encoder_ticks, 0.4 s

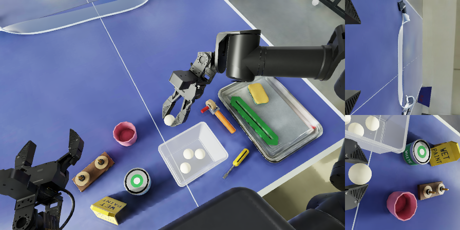R joints -94 -63 105 -109 -45 17 60, 404 -117 125, -17 57 -80, 97 25 -2, 39. L joints 7 7 14 -157 14 70 -10, 476 226 232, 95 -17 -28, -16 -99 3, 108. Camera 145 5 756, 39 -20 -90, -45 -89 0
975,1331,3245,808,1542,2239,2727,39,2130,2133,2205,264,2209,2848,1934,108

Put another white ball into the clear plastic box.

922,1282,3189,700,1695,2141,2966,28,2130,2133,2205,264,2209,2848,1934,108
